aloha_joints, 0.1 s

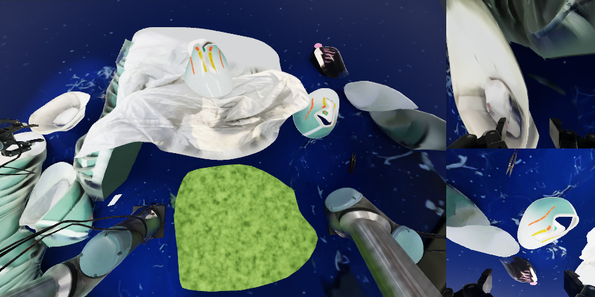R joints 45 -127 109 -94 -71 -42, 372 -532 436, 49 -1 -87, -1 100 -2, 87. L joints 132 -77 114 -145 -114 -42, 411 883 151, 48 -11 -87, -86 13 -50, 57. Camera 250 104 663, 16 -1 -99, -1 -100 1
[2.310, -1.348, 1.994, -2.536, -1.992, -0.738, 0.66, 0.792, -2.216, 1.908, -1.646, -1.236, -0.726, 1.00]

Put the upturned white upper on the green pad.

[2.296, -1.315, 2.001, -2.581, -1.986, -0.752, 0.66, 0.792, -2.216, 1.908, -1.646, -1.236, -0.726, 1.00]
